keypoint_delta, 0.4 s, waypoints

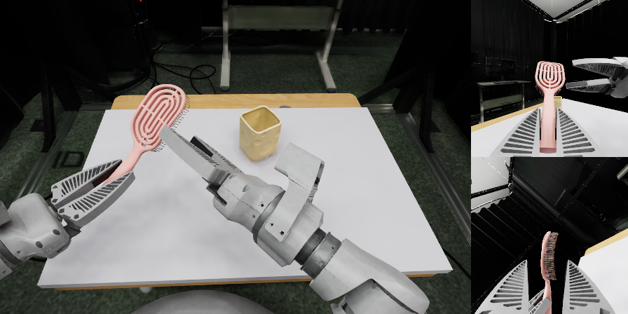R -74 326 313, -72 -5 69, 42 76 50, 70. L -189 393 297, 70 1 71, 71 -1 -70, 27. Camera 564, 2 76 65, 100 -2 0

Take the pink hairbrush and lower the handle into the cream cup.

R460494530502500508512507508 L500500500481501519519500481
